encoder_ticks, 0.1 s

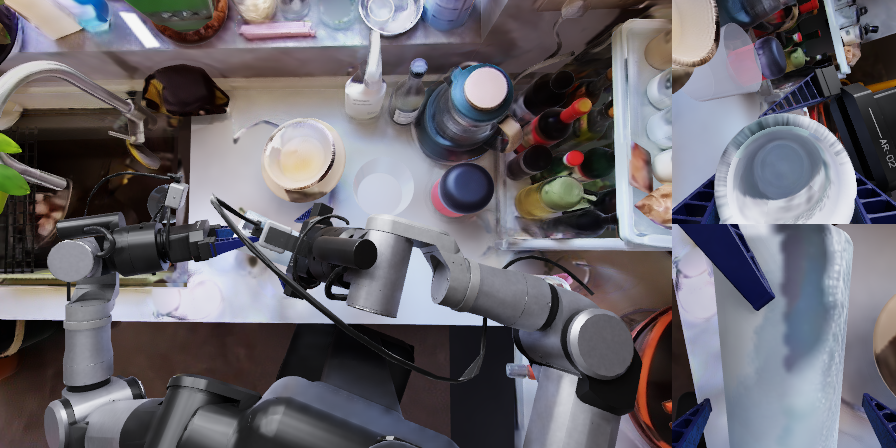R joints -92 -19 64 -96 -87 62 -86, 246 225 423, -13 61 -78, 99 4 -13, 103. L joints 27 42 37 -108 131 81 102, 249 291 448, 52 -83 -20, -16 -33 93, 74. Camera 285 108 1149, 4 7 -100, 35 -94 -5
1000,1828,2778,957,1058,2751,1071,103,2351,2531,2466,825,3543,2975,3204,74

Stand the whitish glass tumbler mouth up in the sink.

1000,1828,2778,957,1058,2751,1071,103,2341,2571,2500,902,3570,3022,3216,33
